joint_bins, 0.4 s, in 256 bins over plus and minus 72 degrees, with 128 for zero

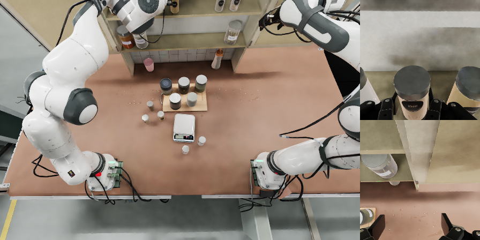R joints 19 -3 -11 -101 -3 118 8, 627 -434 475, 36 1 -93, 3 -100 0, 84. L joints -47 23 17 -76 39 143 -57, 753 128 535, 85 0 -53, 0 -100 0, 44. Camera -92 24 1048, 36 1 -93, -1 -100 -1

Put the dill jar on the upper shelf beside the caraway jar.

128 128 128 128 128 128 128 255 128 128 128 128 128 128 128 68
